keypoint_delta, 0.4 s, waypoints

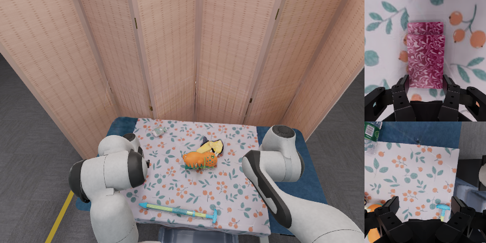R 316 833 390, 0 100 -2, -5 -2 -100, 85. L -286 1106 579, 0 100 -1, -100 0 -1, 52. Camera 1134, -2 75 66, 100 2 0

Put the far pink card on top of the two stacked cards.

L498506481509500498489500501
